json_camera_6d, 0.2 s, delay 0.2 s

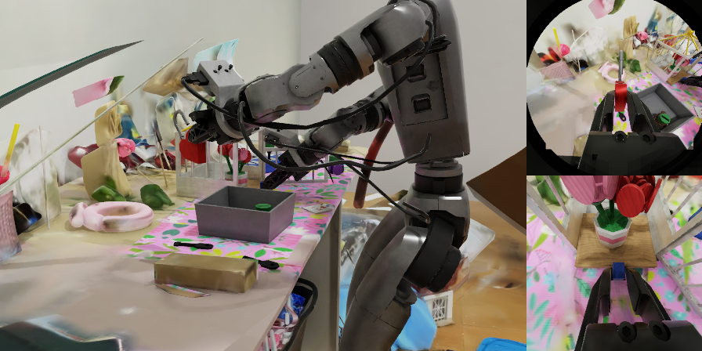R 9 20 1345, -71 57 42, 34 -24 91, 19. L -97 -58 987, -61 25 75, 74 -16 65, 16. Camera 368, 0 -97 -24
{"right": {"position": [0.009, 0.020, 1.345], "rotation": [-0.619, -0.785, 0.020, 0.338, -0.243, 0.909], "gripper": 0.019}, "left": {"position": [-0.097, -0.058, 0.987], "rotation": [-0.281, -0.956, 0.086, 0.740, -0.159, 0.653], "gripper": 0.016}}

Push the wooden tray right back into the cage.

{"right": {"position": [0.008, 0.021, 1.346], "rotation": [-0.605, -0.796, 0.008, 0.340, -0.249, 0.907], "gripper": 0.019}, "left": {"position": [-0.097, -0.058, 0.987], "rotation": [-0.281, -0.956, 0.085, 0.740, -0.160, 0.653], "gripper": 0.000}}
